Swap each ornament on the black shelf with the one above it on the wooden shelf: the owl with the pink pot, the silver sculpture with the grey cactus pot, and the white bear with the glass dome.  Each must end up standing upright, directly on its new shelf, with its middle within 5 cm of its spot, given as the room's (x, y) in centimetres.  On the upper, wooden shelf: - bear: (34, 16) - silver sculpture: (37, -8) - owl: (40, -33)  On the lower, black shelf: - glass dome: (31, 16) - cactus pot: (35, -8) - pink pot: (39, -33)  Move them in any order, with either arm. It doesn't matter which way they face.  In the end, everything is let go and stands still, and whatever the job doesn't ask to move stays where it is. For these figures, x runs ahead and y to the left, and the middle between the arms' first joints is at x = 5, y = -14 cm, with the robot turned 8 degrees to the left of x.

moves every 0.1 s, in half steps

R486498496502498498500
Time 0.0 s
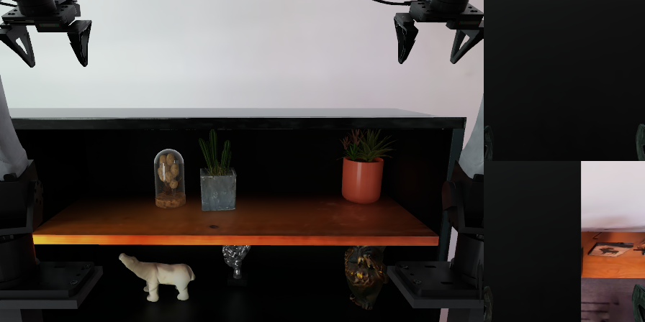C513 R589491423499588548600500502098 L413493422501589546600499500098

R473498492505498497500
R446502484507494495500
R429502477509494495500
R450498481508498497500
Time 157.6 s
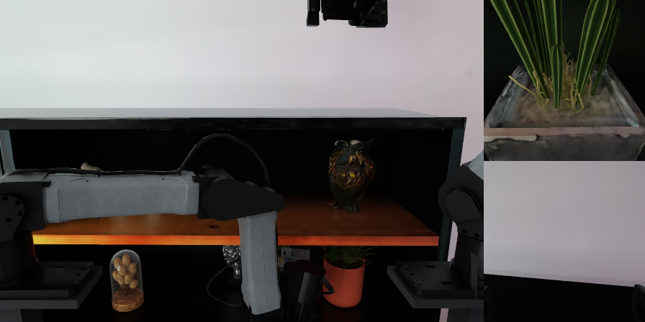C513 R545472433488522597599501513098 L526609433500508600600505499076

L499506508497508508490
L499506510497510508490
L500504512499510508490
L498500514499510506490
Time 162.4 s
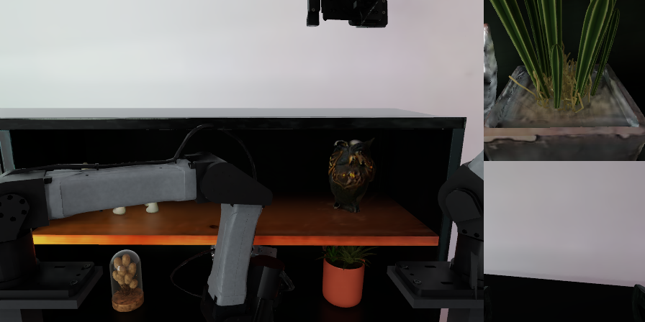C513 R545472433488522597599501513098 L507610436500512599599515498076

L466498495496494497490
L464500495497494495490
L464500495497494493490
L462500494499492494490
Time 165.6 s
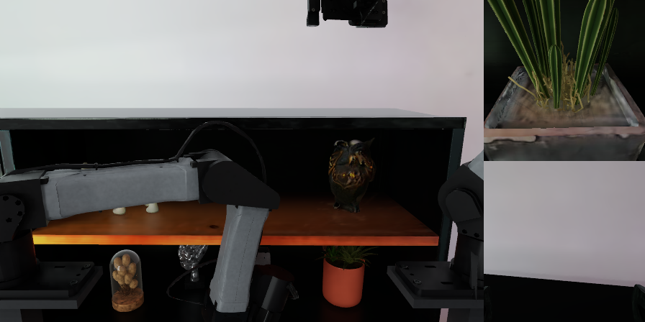C513 R545472433488522597599501513098 L504609427489509599599502510076

L490524482
L490524486
L490524486
L490524486
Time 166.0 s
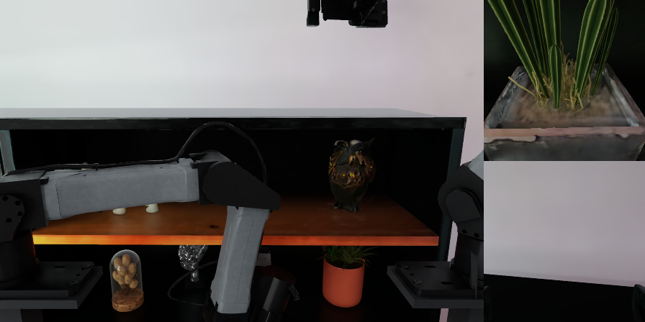C513 R545472433488522597599501513098 L504609427489508599599502511076

L490522486
L490522486
L490520486
L494514489
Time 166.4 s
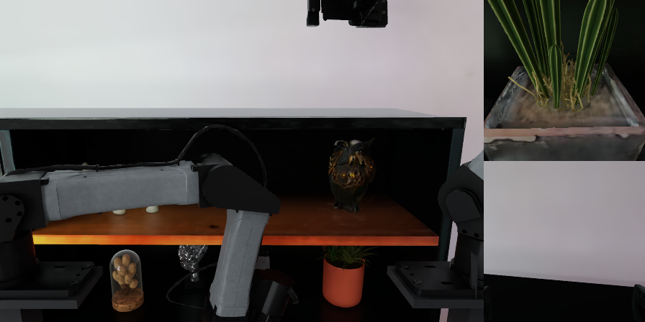C513 R545472433488522597599501513098 L503610426489509599599502511076

L496512489
L495512491
L495512491
L495512491
L495512491
L495512491
L495510491
L497504493
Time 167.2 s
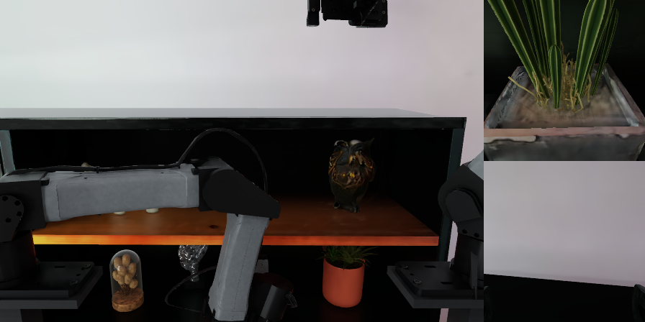C513 R545472433488522597599501513098 L503611426489508599599501511076

hold
hold
hold
L500508498
L500516498
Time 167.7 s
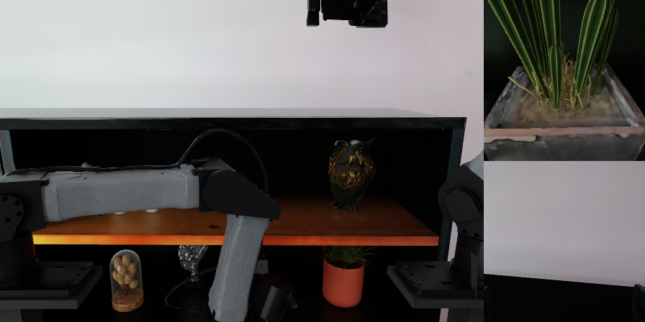C513 R545472433488522597599501513098 L503611425488508599599500512076

L500514500500500500523
L500516500498502502523
L502516498495506503521
L498520498495506509500
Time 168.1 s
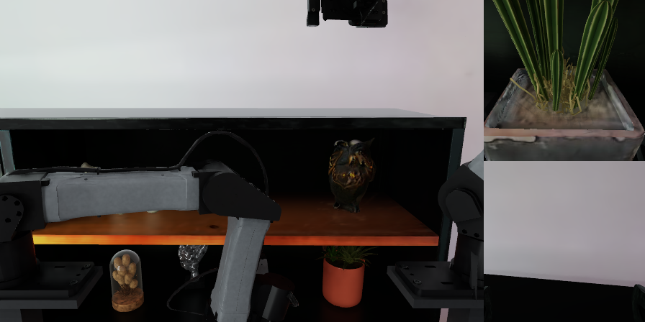C513 R545472433488522597599501513098 L503611426486506599599495514097

L498520498494506511500
L498520498494506511500
L508510485492512513500
L519500470490516515500
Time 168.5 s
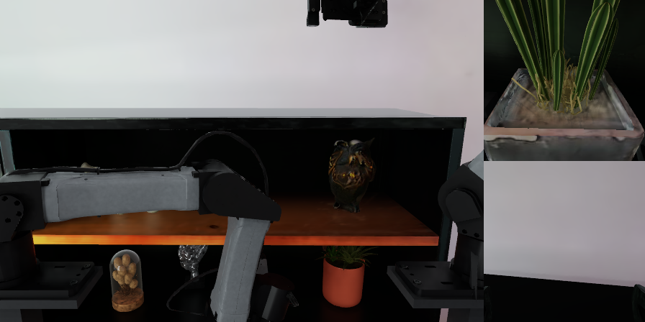C513 R545472433488522597599501513098 L503611424487506599599496513097

L519500452486522514500
L524496445486526510500
L525494443483528506500
L519500440481530505500
